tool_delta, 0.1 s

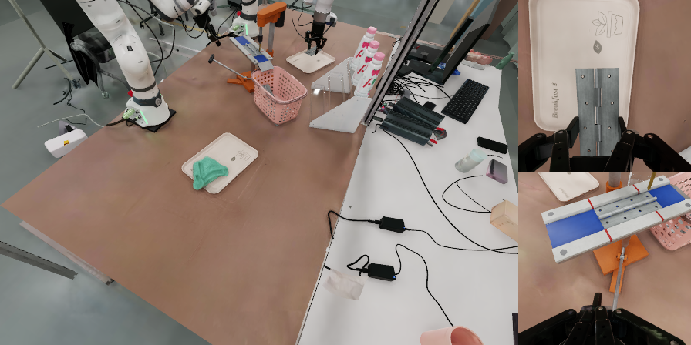R -188 652 1324, 51 86 4, 11 -2 -99, 0. L 377 743 1485, 0 100 0, 71 0 -70, 56. Camera 858, 4 81 58, 100 -5 0

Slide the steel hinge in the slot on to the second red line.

R530494500501513500500 L500500500500500500460
